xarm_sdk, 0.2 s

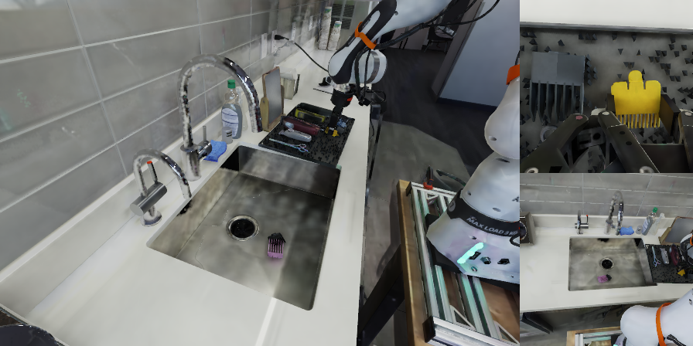R 384 -412 223, 5 1 -100, 4 100 1, 46. Camera 337 568 688, 26 -75 -60, -93 -37 5
arm.set_servo_cartesian([383.7, -412.3, 222.8, 179.1, 2.7, 177.9])
arm.set_gripper_position(441)

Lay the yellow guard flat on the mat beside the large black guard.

arm.set_servo_cartesian([388.7, -420.8, 205.4, 179.7, 2.6, 176.5])
arm.set_gripper_position(52)
